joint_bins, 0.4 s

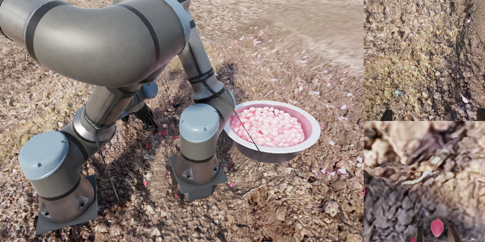R joints -47 -118 -136 -33 72 -26, 389 -142 13, 2 -42 -91, 95 -28 15, 29. L joints -45 -53 -111 -86 70 41, 372 265 532, 47 -1 -88, 0 -100 1, 88. Camera -505 9 753, 75 -25 -61, -31 -95 0

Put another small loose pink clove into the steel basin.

128 128 128 128 128 128 0 128 128 128 128 128 128 255
